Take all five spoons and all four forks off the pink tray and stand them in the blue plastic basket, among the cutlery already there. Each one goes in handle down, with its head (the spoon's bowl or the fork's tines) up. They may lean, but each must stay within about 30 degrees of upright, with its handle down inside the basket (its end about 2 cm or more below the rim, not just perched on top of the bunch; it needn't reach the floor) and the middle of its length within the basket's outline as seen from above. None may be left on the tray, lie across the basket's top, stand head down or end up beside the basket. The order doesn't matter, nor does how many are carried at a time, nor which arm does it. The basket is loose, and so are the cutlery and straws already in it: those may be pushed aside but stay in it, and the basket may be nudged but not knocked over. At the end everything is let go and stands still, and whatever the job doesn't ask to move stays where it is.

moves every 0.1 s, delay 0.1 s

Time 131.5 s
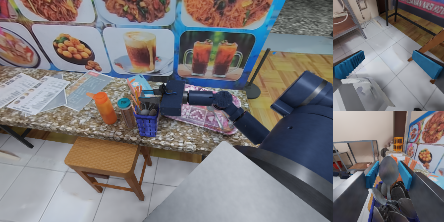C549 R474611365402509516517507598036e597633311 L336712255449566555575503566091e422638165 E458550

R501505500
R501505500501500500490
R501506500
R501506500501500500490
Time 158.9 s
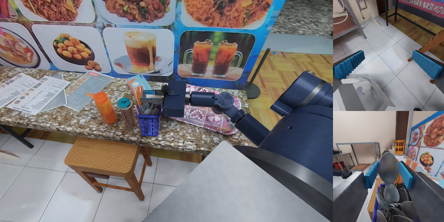C549 R476610364401505513514504599037e599633309 L336712255449566555575503566091e422638165 E458550

R500508502
R500505502
R500504501500500499490
R501505501
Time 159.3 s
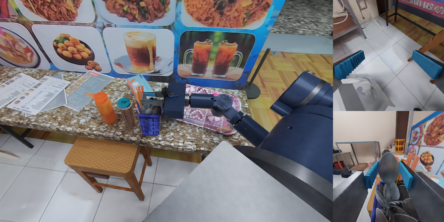C549 R476613365401505513513504599037e599633308 L336712255449566555575503566091e422638165 E458550

R501506502
R500505502
R500505501
R500505501
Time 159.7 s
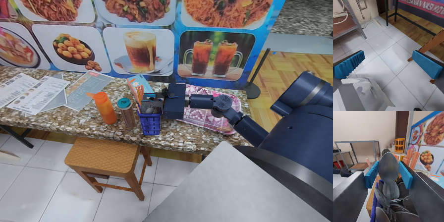C549 R476615365401506513514504599037e598634308 L336712255449566555575503566091e422638165 E458550

R500504501
R500504501
R501503501
R501504501
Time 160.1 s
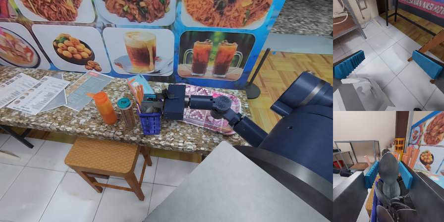C549 R476617366401506513514504599037e598634307 L336712255449566555575503566091e422638165 E458550

R500504501
R500503501
R500502500500500499490
R500502500
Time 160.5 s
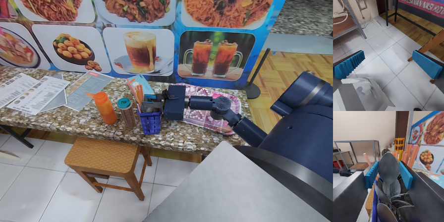C549 R476618366401506514514504599037e597634307 L336712255449566555575503566091e422638165 E458550

R500502501
R500503501
R501503501
R501503500
